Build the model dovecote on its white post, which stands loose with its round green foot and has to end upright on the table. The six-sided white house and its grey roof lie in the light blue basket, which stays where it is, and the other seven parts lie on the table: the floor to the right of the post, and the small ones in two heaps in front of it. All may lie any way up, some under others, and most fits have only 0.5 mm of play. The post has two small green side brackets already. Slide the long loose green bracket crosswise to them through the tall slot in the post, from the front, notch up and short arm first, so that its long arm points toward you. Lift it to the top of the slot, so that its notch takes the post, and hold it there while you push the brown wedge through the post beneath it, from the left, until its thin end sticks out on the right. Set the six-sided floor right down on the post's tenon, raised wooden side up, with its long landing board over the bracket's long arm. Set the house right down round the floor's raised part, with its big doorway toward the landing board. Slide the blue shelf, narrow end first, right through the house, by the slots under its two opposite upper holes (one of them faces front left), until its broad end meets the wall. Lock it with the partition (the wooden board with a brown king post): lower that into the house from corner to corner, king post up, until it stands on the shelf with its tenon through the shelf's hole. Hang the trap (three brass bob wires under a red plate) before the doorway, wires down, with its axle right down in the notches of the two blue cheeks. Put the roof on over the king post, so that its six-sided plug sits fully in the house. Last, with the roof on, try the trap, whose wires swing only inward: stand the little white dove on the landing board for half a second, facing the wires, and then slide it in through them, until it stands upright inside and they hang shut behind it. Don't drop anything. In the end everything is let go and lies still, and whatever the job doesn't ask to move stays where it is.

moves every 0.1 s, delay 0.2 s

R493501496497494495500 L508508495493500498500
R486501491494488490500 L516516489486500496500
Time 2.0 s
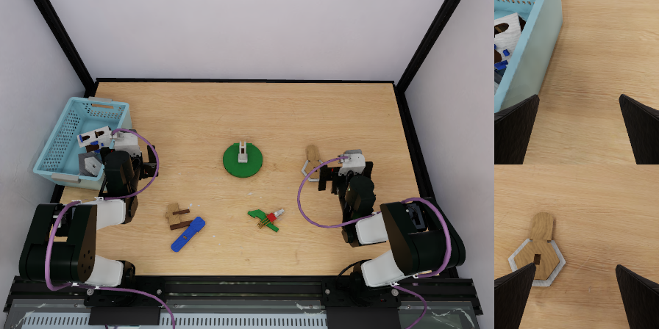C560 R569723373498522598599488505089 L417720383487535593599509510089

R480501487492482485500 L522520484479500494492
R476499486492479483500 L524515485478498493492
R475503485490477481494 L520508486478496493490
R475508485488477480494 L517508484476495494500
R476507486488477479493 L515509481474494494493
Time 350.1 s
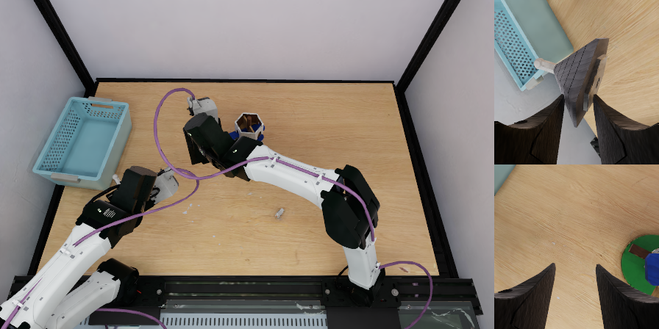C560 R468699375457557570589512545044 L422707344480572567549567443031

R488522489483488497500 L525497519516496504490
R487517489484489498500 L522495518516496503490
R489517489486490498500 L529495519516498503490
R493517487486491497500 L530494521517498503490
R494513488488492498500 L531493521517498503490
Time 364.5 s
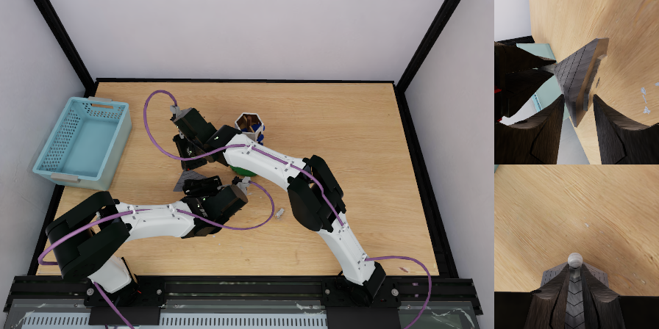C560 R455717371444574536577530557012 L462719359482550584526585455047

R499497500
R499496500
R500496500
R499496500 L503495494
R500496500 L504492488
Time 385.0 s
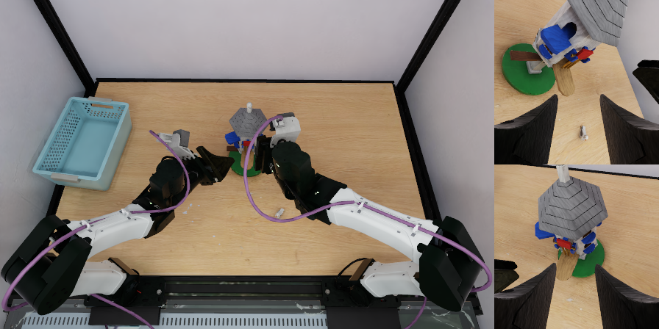C560 R512688367472532590596514525045 L486697366557514581568436464044

R517534482471518503507 L500506488518507526500
R517538482470518502500 L499506488518507526500
R516540480470517502507 L498506489518506525500
R516538480470517502500 L497507490518506525500
R516536481470517503507 L496508490518505525500
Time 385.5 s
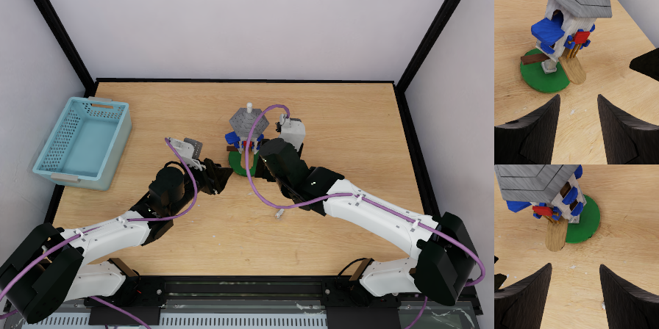C560 R515698361485557580598522502054 L486698361561515578577466446041

R515534482470517503500 L496507490518505526500
R514534481470517504507 L497504493514503519500
R514533480470516503500 L498502497509502512500
R513532479469516503500 L499501500505500506500
R511531478469516503500 L500501501503499504500
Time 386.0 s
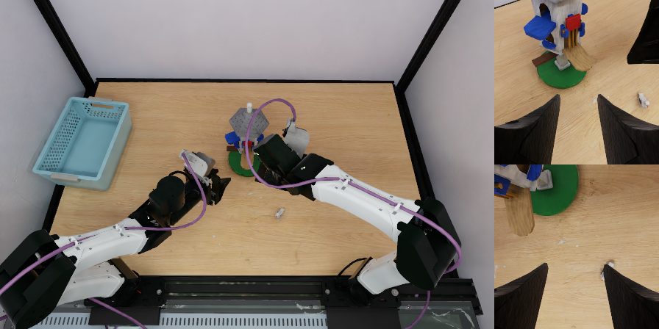C560 R519709357495578563596522481063 L485700358563516576578494437041

R510530477469516504500
R510529475470516503500
R510526475471516503500
R508521477474515503500
R507517480477513502500
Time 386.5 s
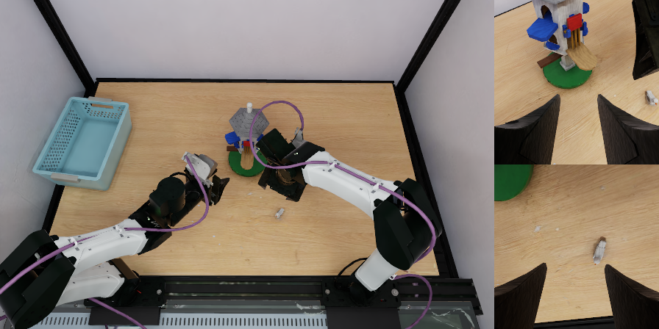C560 R522720352500594535590516459064 L485700358562516577578500437041

R505509484483510501500
R505506486485509501500
R505504486486508501500
R506505487486508500500 L501498500
R506506487486508499500 L501498500
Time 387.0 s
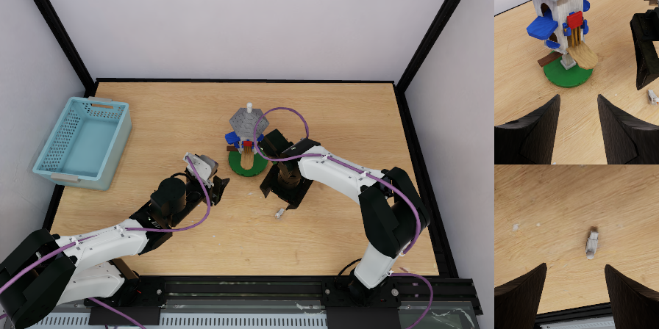C560 R522727348498599517584510447064 L485701358561517577578501438041

R506506487486508499500 L501498500
R506505487486508499500 L501498500
R507503488488507499500 L501498500
R506501490490506499500 L501498500
R506499491492505499500
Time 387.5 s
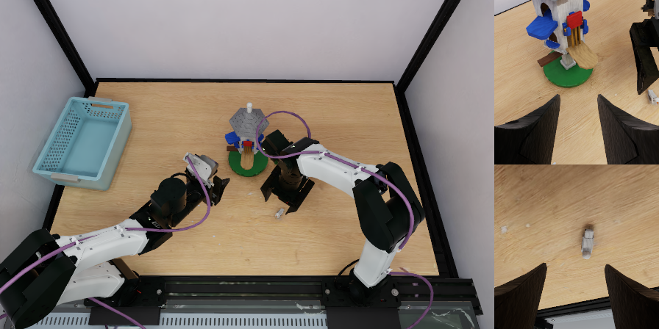C560 R523730346498600508582507443064 L485701358561517577578501438041

R506498491492504498500
R507498492493504498500
R507498492493504497500
R507499492493504497500
R506499493494504497500
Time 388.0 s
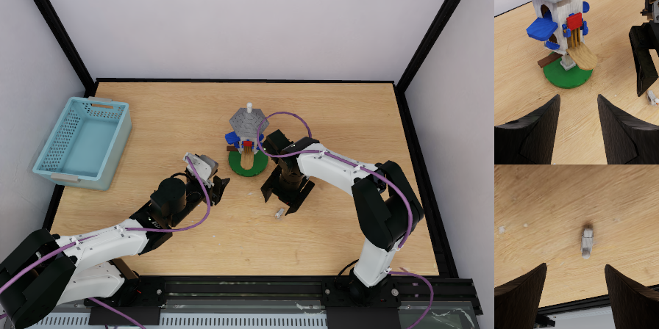C560 R522730346497600506581506442064 L485701358562516577578501438041

R505499493495503498500
R504499494496501498500
R502499496
hold
hold
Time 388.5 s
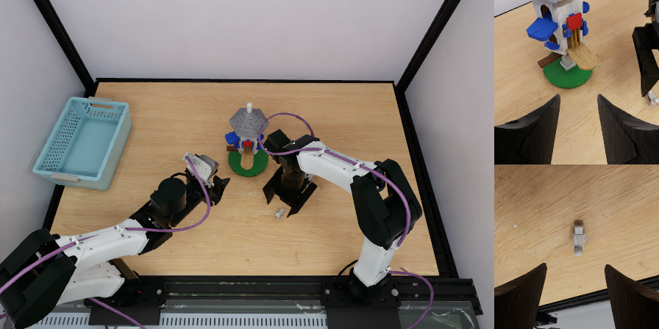C560 R524729344499600501579501439064 L485701358562516577578501438041

hold
hold
hold
R500509501501500500468
R500516501501499500468
R501521501501499500477
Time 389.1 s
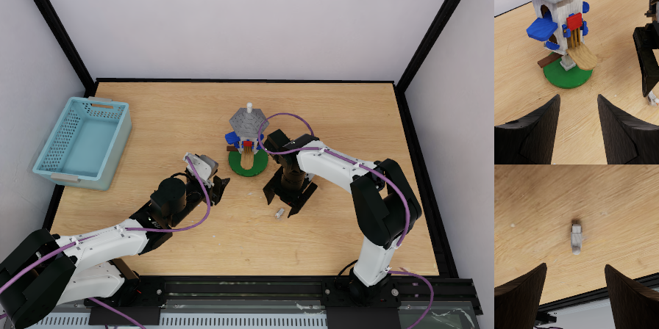C560 R524729344500600500579500439056 L485701358562516577578501438041

R501520500
R502518499
R501516501
R501516500
R501516500
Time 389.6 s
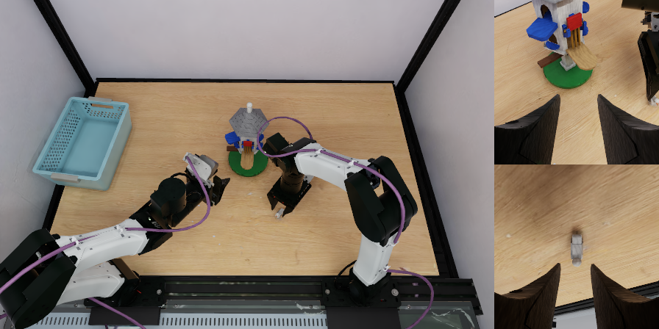C560 R524734344500600499579500439033 L485701358562516577578501438041

R502516499
R502515500
R502514499
R502512499
R502509499
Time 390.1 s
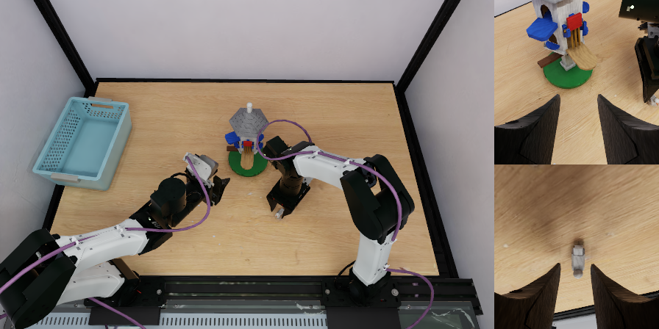C560 R524738344500600500579500439033 L485701358562516577578501438041

R502507499
R502506499
R503506498
R503506498
R503505498
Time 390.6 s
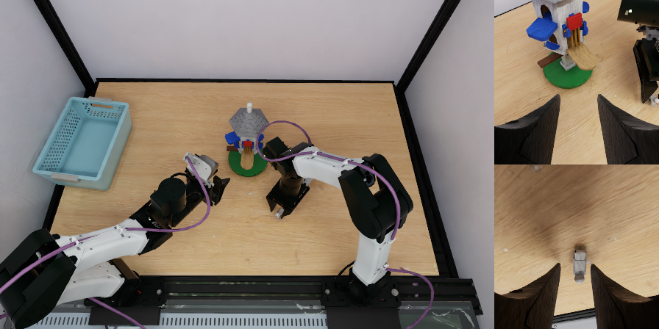C560 R524739344499600500579501439033 L485701358562516577578501438041

R502503499
hold
hold
hold
hold
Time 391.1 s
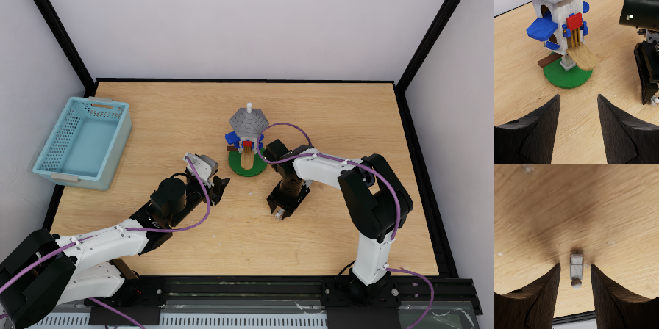C560 R524740344499600500579501439033 L485701358562516577578501438041

hold
R501500500500500500468
R501500500500500500468
R501500500500500500479
R500499500500500500488
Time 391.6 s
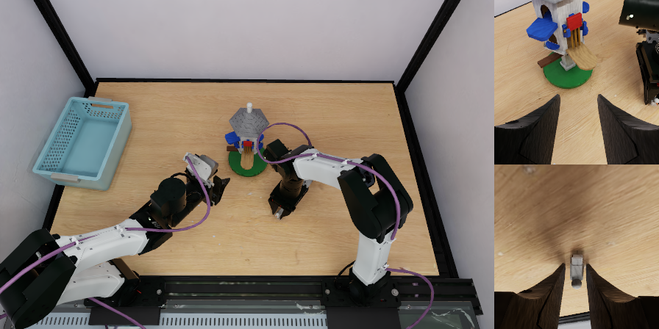C560 R524740344499600500579501439018 L485701358562516577578501438041

R500499501501500500488
R500499501501500500488
R503494499
R506489497
R519488491
R532486484
R539486481
R529487486
R524491489
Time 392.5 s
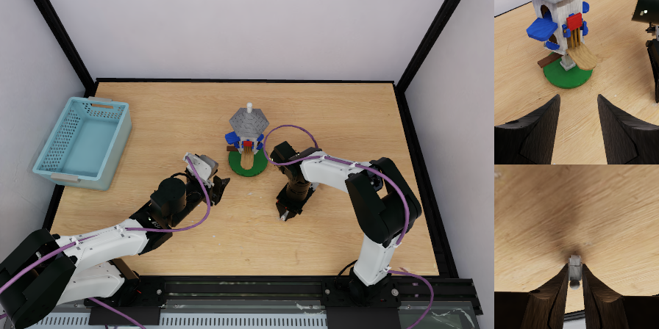C560 R530739340500600500579500438013 L485701358562516577578501438041

R520495489
R521497487
R519496490
R514495494
R511496496
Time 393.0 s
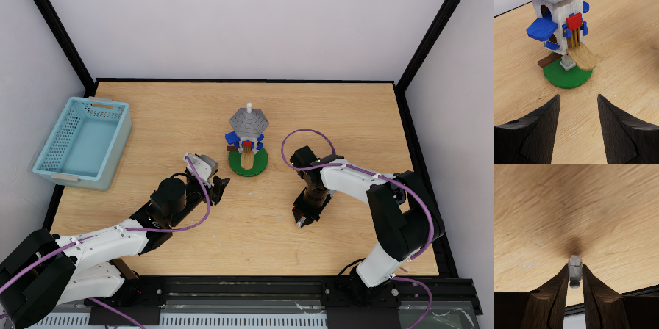C560 R540738335500600499579500438014 L485701358562516577578501438041

R506496498501475501490
R503496500501451501490
R500496502501431501490
R497496504501420501490
R496496504501414501490
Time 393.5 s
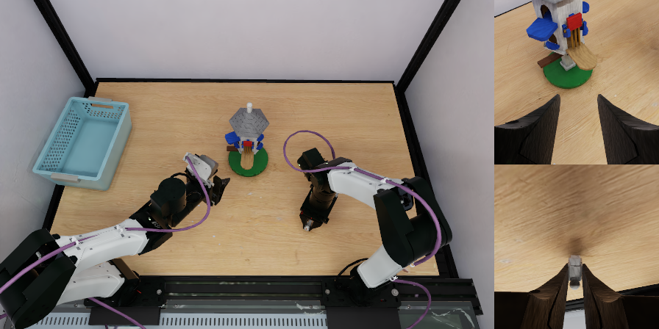C560 R545738333499600499590500456013 L485701358562516577578501438041

R497495504501412501490
R498495505501411501490
R498495506501411501490
R497496507501411501490
R497496507501411501490
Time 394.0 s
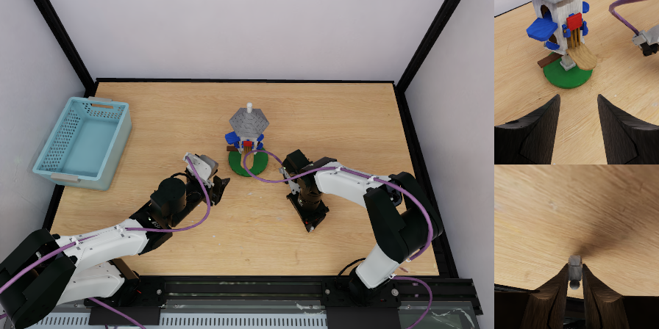C560 R546738331499600498586502550014 L485701358562516577578501438041

R497496506500411501490
R497496503500410501490
R496495504500410502490
R495494504500410503490
R494498504500434503490
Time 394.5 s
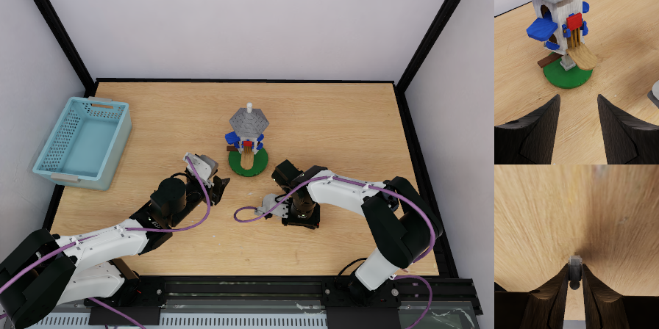C560 R548738333502600496502504600014 L485701358562516577578501438041

R492502503500457502490
R491505501500476502490
R491506501500487502490
R492507499500492502490
R493506499500495502490
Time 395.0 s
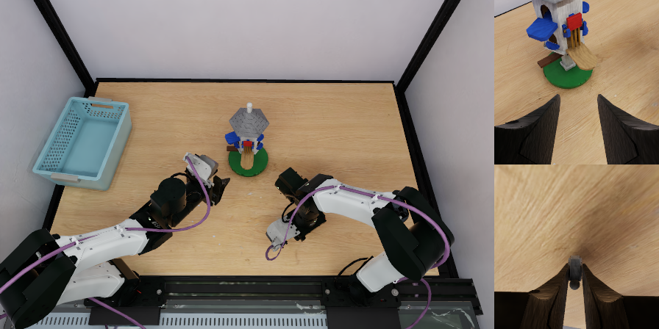C560 R549739335502600497442504581014 L485701358562516577578501438041

R494504498500497501490
R494503497
R494502497
R494502497
R495502496
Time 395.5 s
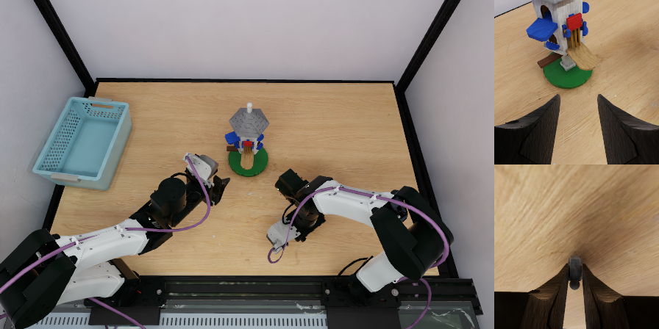C560 R549740336502600498440502580014 L485701358562516577578501438041

R496501496
R497500497
R499500499
hold
hold
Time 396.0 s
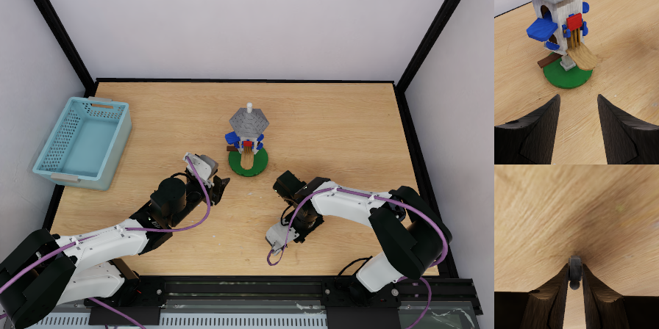C560 R548740335502600498438503578014 L485701358562516577578501438041

R500501499
R500502499
R500502499499500501520
R500502499499500501520
R499501500499500501518
hold
R498501499
hold
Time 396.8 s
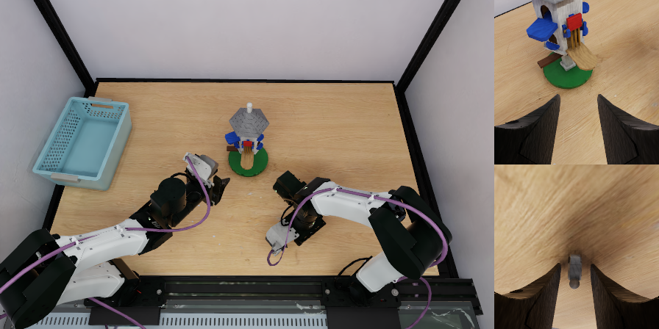C560 R548740335502600498438503578032 L485701358562516577578501438041

hold
R499493500
R500486500
R500471500
R500456501
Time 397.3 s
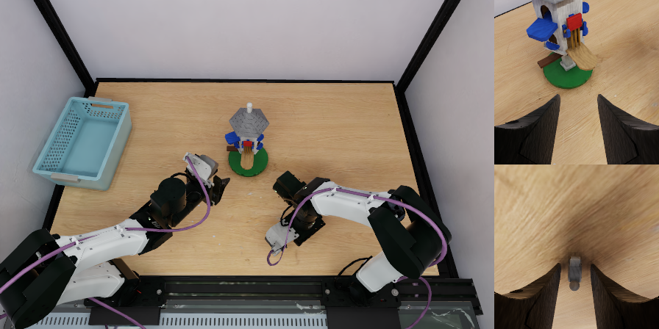C560 R547740335501600497438503578032 L485701358562516577578501438041

R498457503
R493463508502501508500
R491472510500503515500
R486477515500504521508
R479475522502505527508
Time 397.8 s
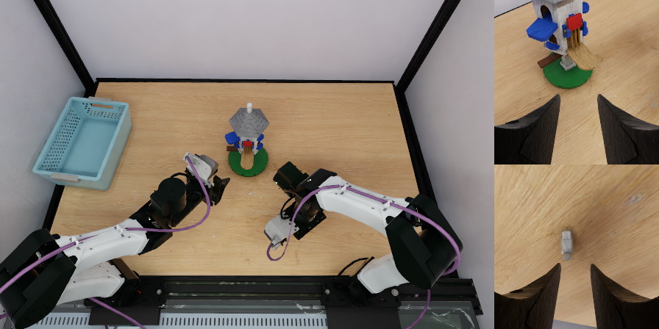C560 R545730336497600499438499579032 L485701358562516577578501438041

R471476525504504530510
R465478527506503531505
R462479530507503533508
R461480532508502534505
R463481533509502534507
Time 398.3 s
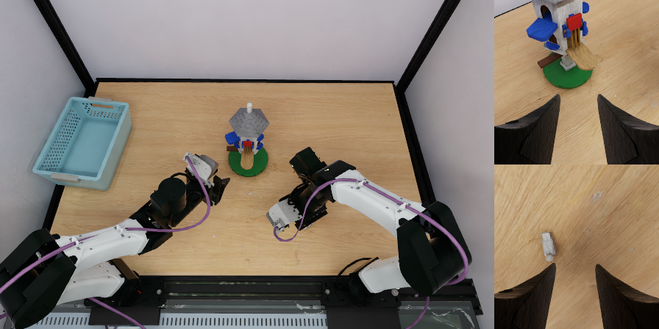C560 R541727341471596498447485584044 L485701358562516577578501438041

R465483531509501534505
R466484530509500534508
R467484532509499534505
R470485531508499532507 L511507494499502500500
R474486529507498529500 L523514487499503500500
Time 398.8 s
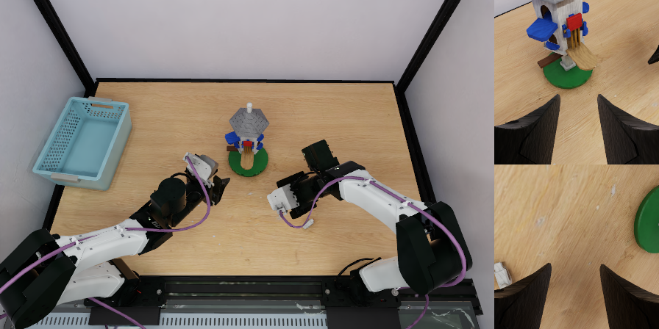C560 R530725351437577507461461583056 L485701358562516577578501438041

R477485526507498527500 L533520482499505500500
R480484525507498526500 L535521482500503499500
R482484525507497525500 L532516485501501497500
R484484525507497525500 L532512487502500496500
R487484526507496525500 L533509488503499495500
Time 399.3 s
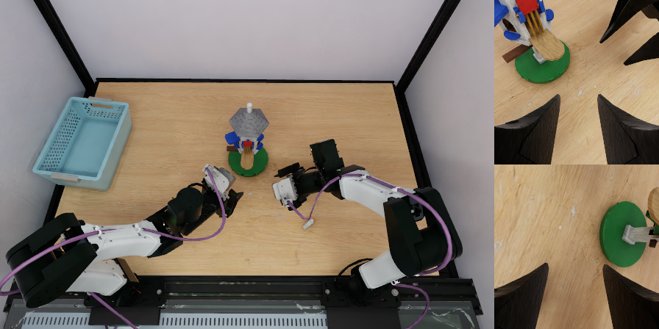C560 R524725358419558509472449581060 L496709351568522570572502430041

R489484525508495524500 L534507489503499494500
R491484525508494524500 L534508488503499494500
R493483518507495518500 L521502494502498494500
R495483516506495516500 L521502494502498494500
R497482516506494515500 L523504493501498494500
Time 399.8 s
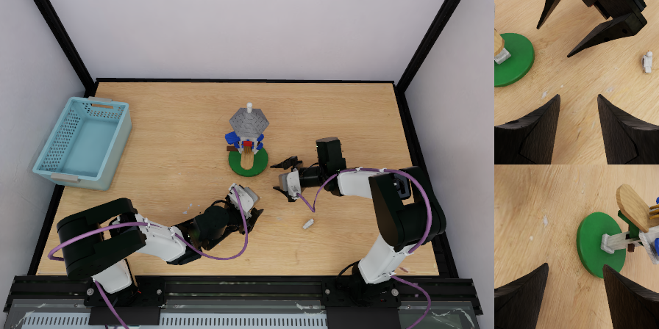C560 R520727367407536508484439578060 L511719342572523565567504425041

R499484518506494515500 L532510488501500495500
R501486516504496512500 L523510490
R500483516506496511500 L521510490500500497500
R499480516506496510500 L522509491500499497500
R500482517506496510500 L528512488500500497500
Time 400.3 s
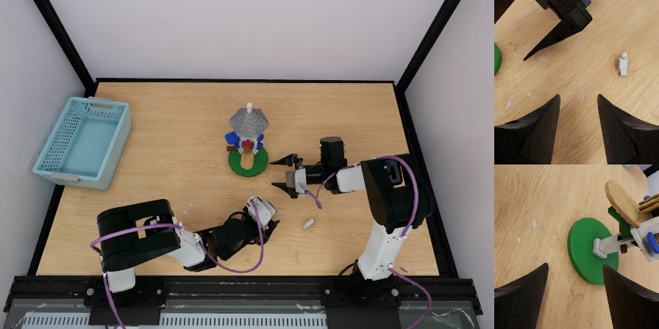C560 R520727370403525505487436576060 L521723338575521563564503423041

R501485515504497508500 L522513489
R501486512504498506500 L516512492499499498500
R501486509503499504500 L512508496500498498500
R501486509503499503500 L513507496500498497500
R501488508502499503500 L512507495500499498500
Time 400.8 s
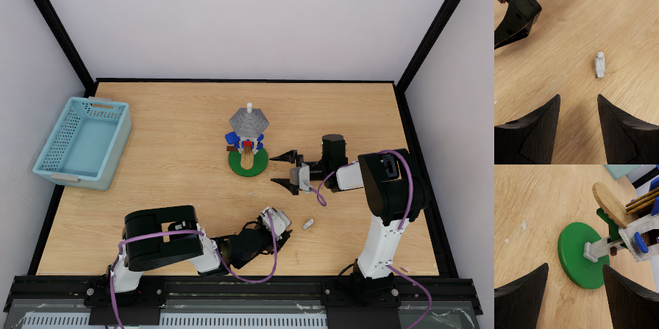C560 R520726372402518502490433574060 L530728333577521560561503421041

R501488508502500503500 L506506497
R502491506 L504504499
R501495503 L503503499
R501497502 L504504498499498499500
L504506497
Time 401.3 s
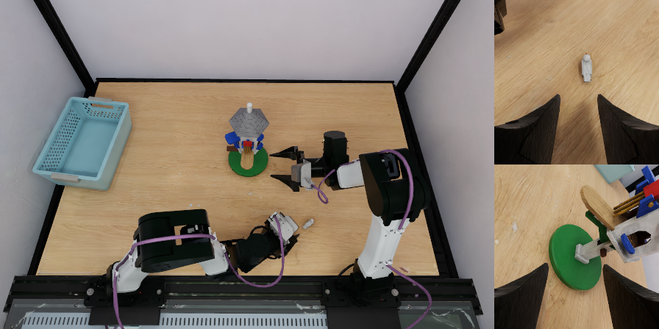C560 R520723374401515502491432572060 L535731331578520559560502420041

L504506498
L502507499499499500500
L500507500
L497505501
L497504501
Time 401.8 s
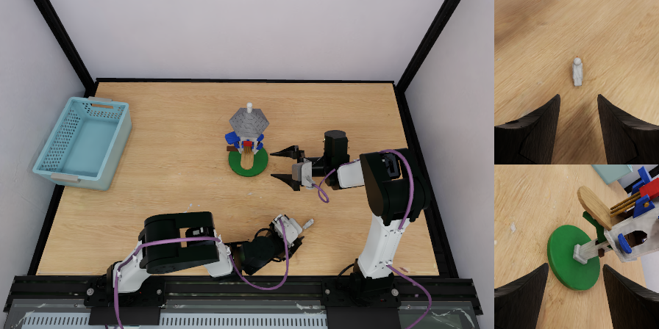C560 R520723374401514502491432573060 L538731329579519559559502420041

L497503501
L497503501
L497503501
L497503501
L497502501
L498501501
L498501501
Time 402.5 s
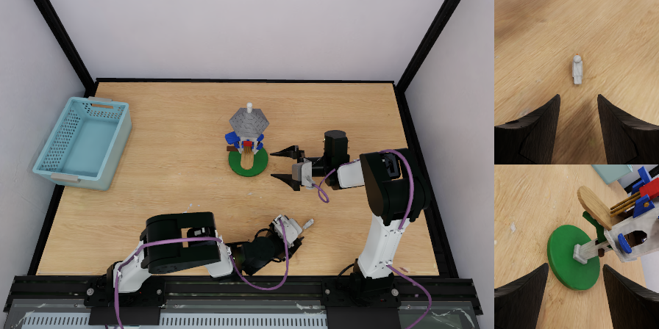C560 R520723374401514502491432573060 L538732329579520559560501420041

L498501500
L498502500
L498502500
L498502500
L498502499
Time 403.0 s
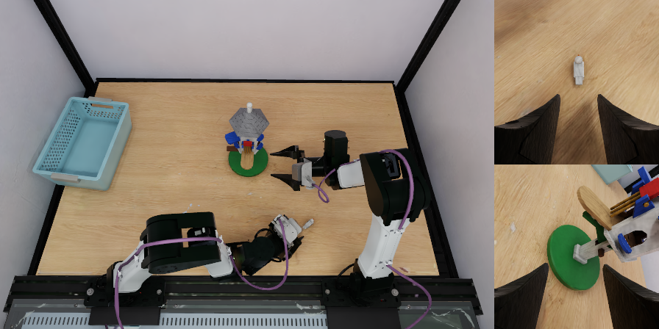C560 R520723374401514502491432573060 L538732330578519559560501420041

L498502499
L499502499
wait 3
L505504505500499500492
L509507509500499500492
L509506509500499500494
L513501512501499498495
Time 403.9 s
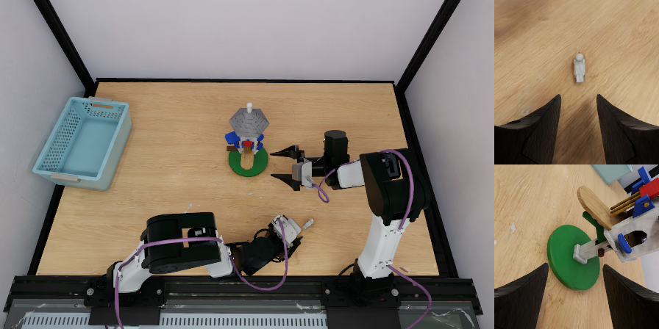C560 R520723374401514502491432573060 L537734329578520559560502420036

L515496511501499497495
L516496513501499497500
L513496512
L511497513
L510498513
